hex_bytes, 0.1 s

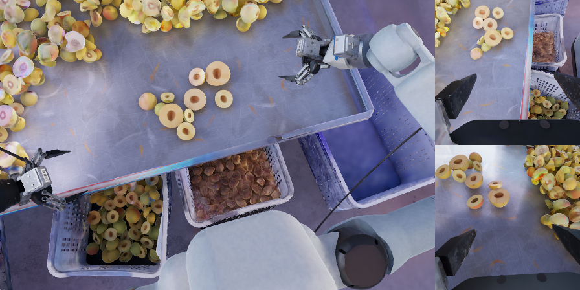R 171 850 488, -67 67 32, 9 -35 93, 101. L -330 827 171, 62 66 42, 42 18 -89, 101. Camera 1438, 0 96 27, 100 0 0

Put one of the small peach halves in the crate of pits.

80480482180080080000081180681C7E680280F01B
